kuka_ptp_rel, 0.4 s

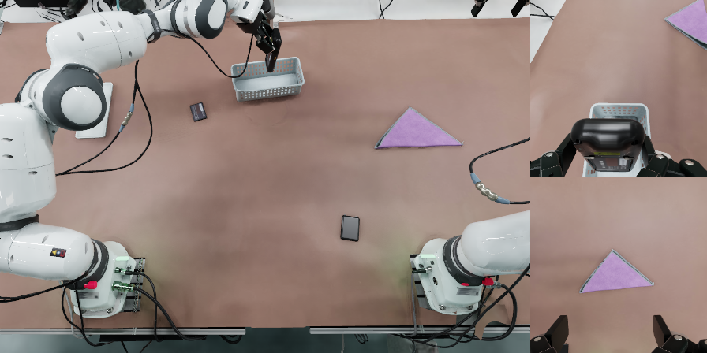R joints -1 1 0 -90 -1 86 3, 538 -532 454, -10 -3 -99, -3 -100 3, 88. L joints -10 52 -37 -69 1 139 53, 675 -5 224, 8 -57 -82, -99 -15 1, 70. Camera -98 28 1036, 35 0 -94, -1 -100 0

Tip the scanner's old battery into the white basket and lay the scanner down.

L: PTP_REL {A1 -0.09, A2 0.10, A3 0.07, A4 0.16, A5 -0.02, A6 -0.06, A7 0.03}
L: GRIP(29.5)
